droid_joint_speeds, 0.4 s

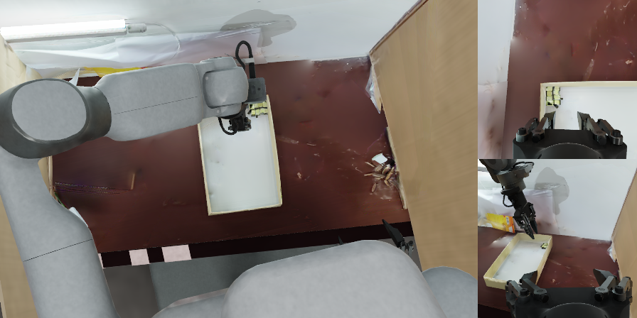R joints 9 -70 -146 140 6 29 10, 125 -219 222, 85 13 -51, 14 -99 -2, 89. L joints -36 -85 104 -87 -72 34 16, 420 -72 93, 4 -22 -98, -99 12 -7, 36. Camera 123 16 1340, 16 -4 -99, -23 -97 0

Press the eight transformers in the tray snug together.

[0.00, 0.00, 0.00, 0.00, 0.00, 0.00, 0.00, 0.00, -0.01, 0.00, 0.00, 0.00, 0.00, 0.00, -0.01, 0.60]
